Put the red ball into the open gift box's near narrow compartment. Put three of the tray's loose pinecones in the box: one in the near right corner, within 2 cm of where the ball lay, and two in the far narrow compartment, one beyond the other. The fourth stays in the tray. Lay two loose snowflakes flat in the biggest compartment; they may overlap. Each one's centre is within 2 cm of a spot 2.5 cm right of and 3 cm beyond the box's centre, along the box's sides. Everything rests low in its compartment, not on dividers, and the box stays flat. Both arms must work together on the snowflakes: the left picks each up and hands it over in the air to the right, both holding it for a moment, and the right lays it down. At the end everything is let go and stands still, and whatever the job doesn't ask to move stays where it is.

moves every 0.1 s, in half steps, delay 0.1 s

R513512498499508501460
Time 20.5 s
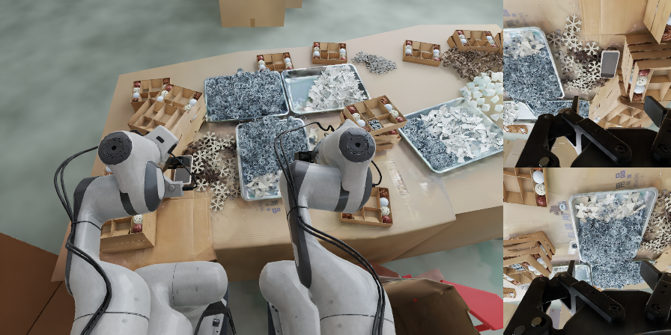C557 R548686377498586550400498499087e534645226 L434690374501589546400503496088e451644226

R528522496496516504460
R551540491495528509460
R567552490494536510460
R559546494495530509460
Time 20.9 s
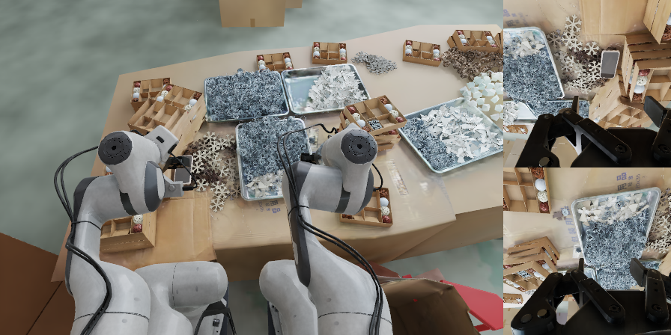C557 R552689376499588548400495507060e532644226 L434690374501589546400503496088e451644226

R563548495495534509460
R566552495494536510460
R559546497495532509463
R565550496495536509473
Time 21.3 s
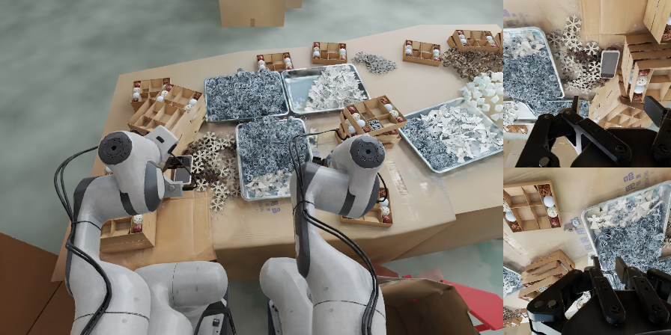C557 R561697374502589545403490524022e527642229 L434690374501589546400503496088e451644226

R571554496494538510483
R563546495493534507492
R568550493492536509500
R572554494492538509500
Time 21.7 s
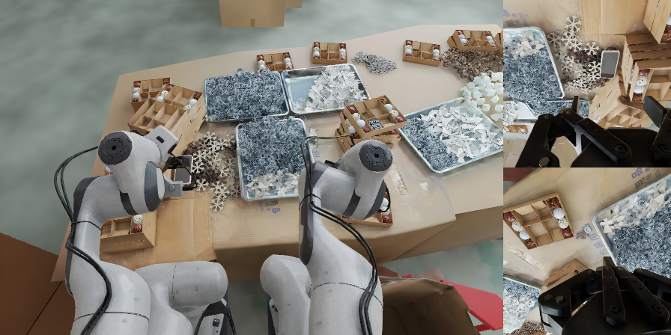C557 R569704373505591542409486540000e523638234 L434690374501589546400503496088e451644226

R563548495493534507500
R568552493492536509500
R573556493492538509500
R565548493493534507500
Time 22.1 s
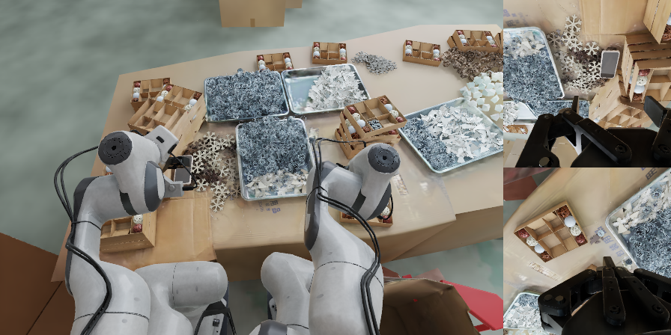C557 R578711372507592538419483556000e521633241 L434690374501589546400503496088e451644226

R569552495492536509500
R573554493492538509500
R565546496492534509500
R571548496491536508500
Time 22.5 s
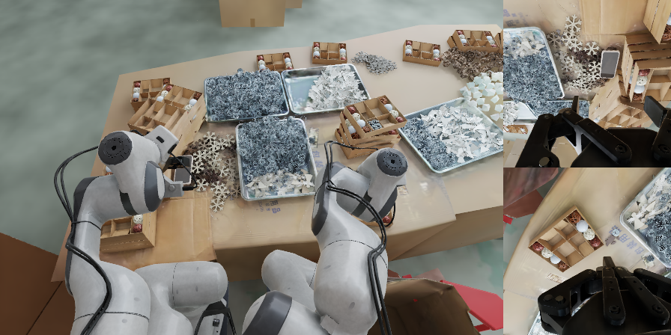C557 R587720370508594533430481569000e522627250 L434690374501589546400503496088e451644226

R576548498489538509500
R569542500492534509500
R575546500492536509500
R579550498491538510500
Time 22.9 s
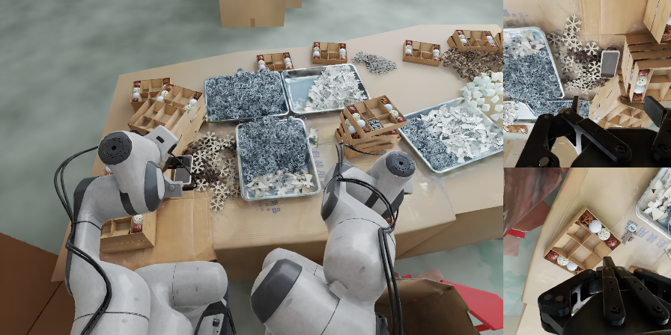C557 R596727368509596528444481581000e525622260 L434690374501589546400503496088e451644226

R569544500492534509500
R575548500491536510500
R578552500492538512500
R570546503494534510500
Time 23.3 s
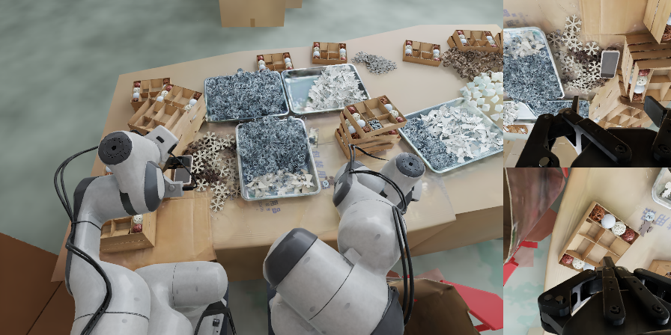C557 R605734366509597523460483590000e530619271 L434690374501589546400503496088e451644226

R574550501492536512500
R578554503492540512500
R570546503494536510500
R575550503494536510500
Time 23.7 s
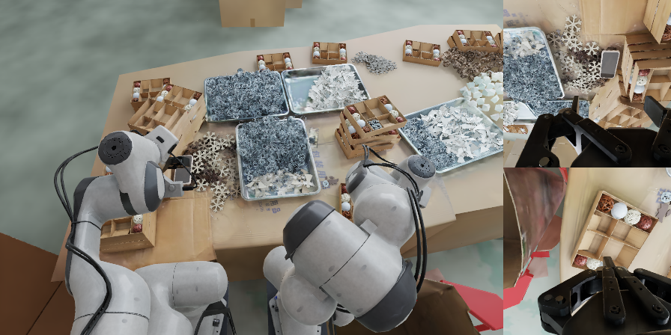C557 R614742364507598518477484596000e538617282 L434690374501589546400503496088e451644226

R579554501492540512500
R571546502492534509500
R574554501492536509500
R574562501492536509500
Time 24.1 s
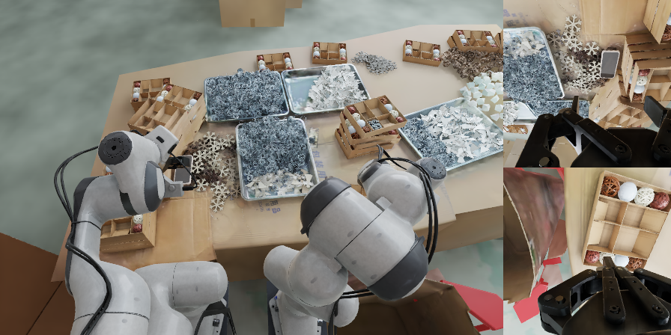C557 R623749363504599513494487599000e546618292 L434690374501589546400503496088e451644226

R558550504495530509500
R550550504495522506500
R540550506496518504500
R532550507497514503500
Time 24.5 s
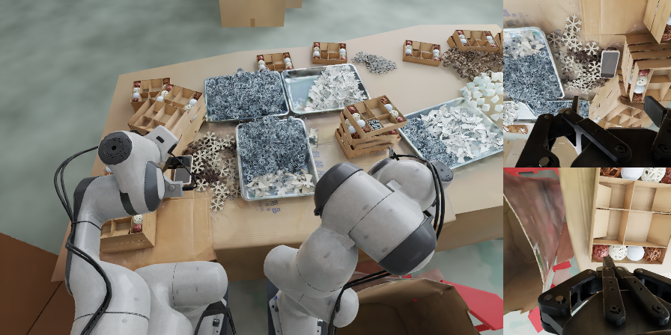C557 R630757362502600510507490599000e553620302 L434690374501589546400503496088e451644226

R526550507499512501500
R522536506500508500500
R516532506
R515528508
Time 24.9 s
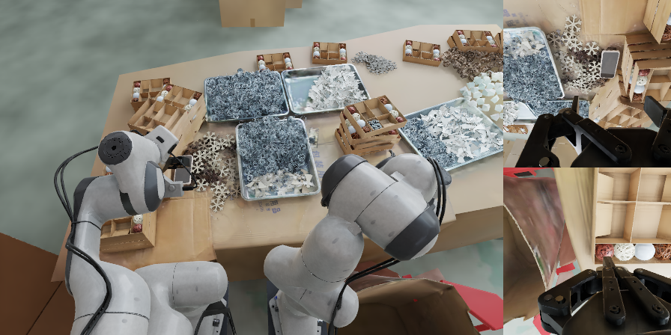C557 R632764362501600508513492599000e557622308 L434690374501589546400503496088e451644226

R512526508
R510520509
R509518508
R509516508
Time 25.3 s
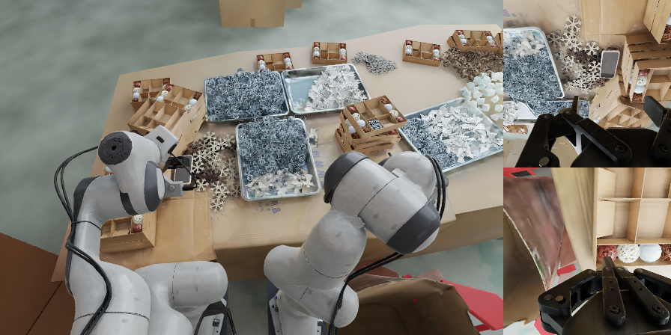C557 R632768362501600508514492599000e559624311 L434690374501589546400503496088e451644226

R509516508
R510518506
R510518506
R510512506
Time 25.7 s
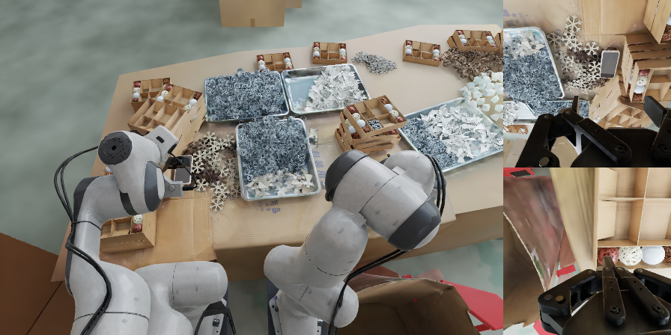C557 R632771362501600508514492599000e560625312 L434690374501589546400503496088e451644226

R510508506
R509502508
R509500508
R509498508
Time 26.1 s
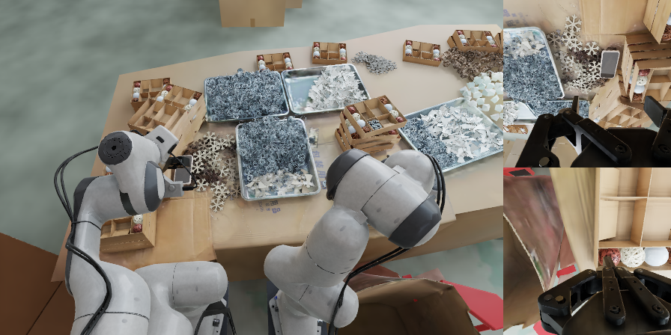C557 R632772362501600508514492599000e561625313 L434690374501589546400503496088e451644226

R509498508
R509498505
R506500503
hold
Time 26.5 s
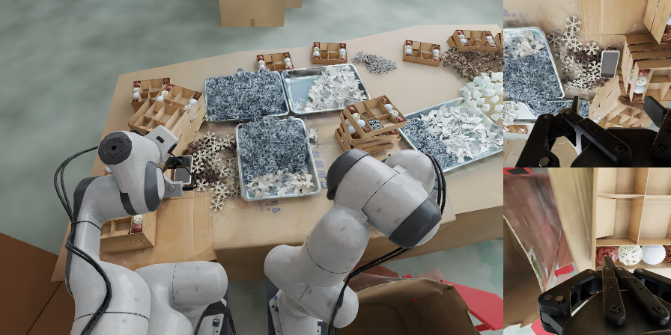C557 R633772362501600509514491599000e561625313 L434690374501589546400503496088e451644226

hold
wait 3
R500506500
R499512499
R499518499
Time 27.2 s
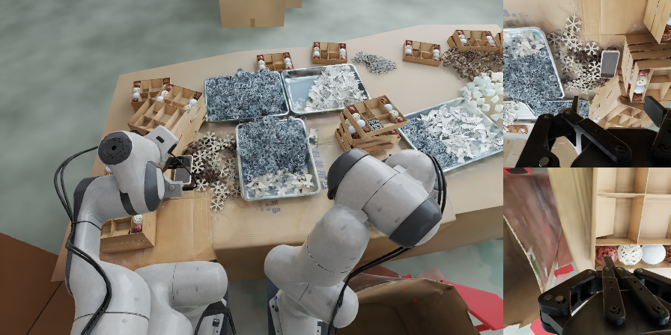C557 R633772363501600509513491599000e562626314 L434690374501589546400503496088e451644226

R500522497
R500524497
R500524497
R501516499
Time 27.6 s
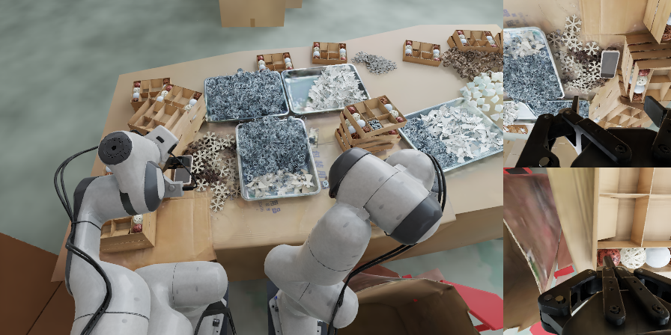C557 R633775363501600509513491599000e563627315 L434690374501589546400503496088e451644226

R500514497
R498514496
R498514496
R497512500
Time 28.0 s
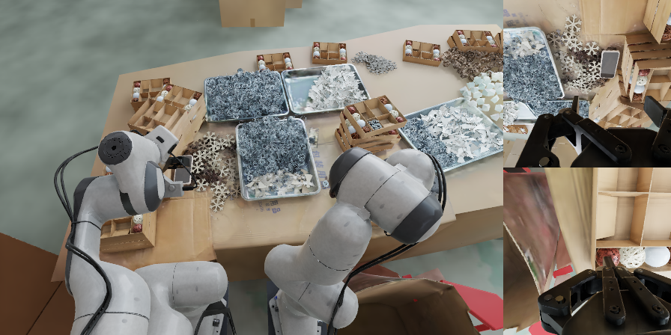C557 R634775363502599510513490599000e563627316 L434690374501589546400503496088e451644226

R499512504
R498512509
R498512511
R496510513
R497510516
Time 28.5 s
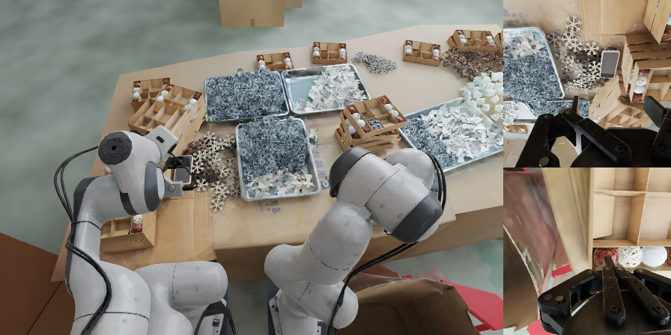C557 R634775364502599510513490599000e563627316 L434690374501589546400503496088e451644226

R497510516
R495510517
R495510517
R494510519497504503500
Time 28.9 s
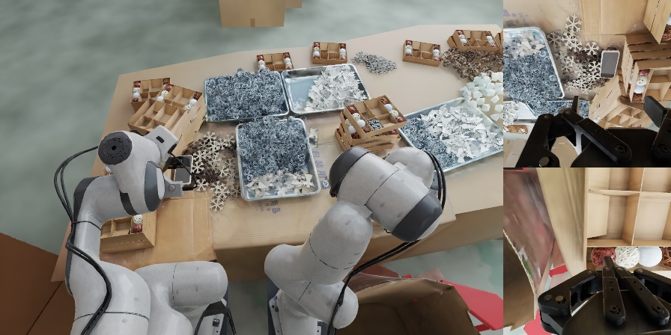C557 R634775366502599511512489599000e564628317 L434690374501589546400503496088e451644226

R494508519496504504500
R494508519496506504500
R492508515496506504500
R492510509496506504500
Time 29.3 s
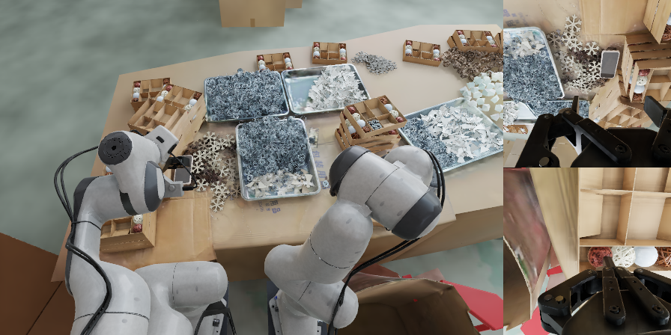C557 R635775369502599511511489599000e564628318 L434690374501589546400503496088e451644226

R490510505496506504500
R490508502496506504500
R490508499496506504500
R490508499496506504500
R489502501496506504500
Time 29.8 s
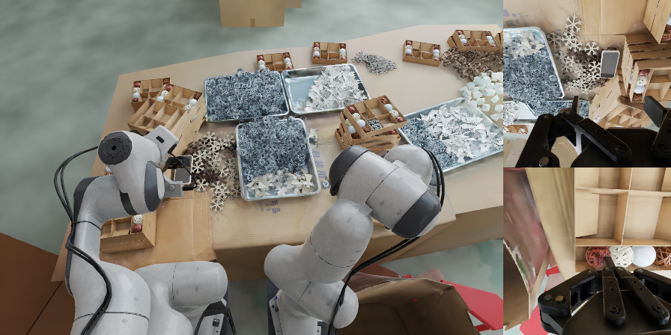C557 R635775370502599511511489599000e564629318 L434690374501589546400503496088e451644226

R489496501495504503500
R492490500495504503500
R493486499
R496480499
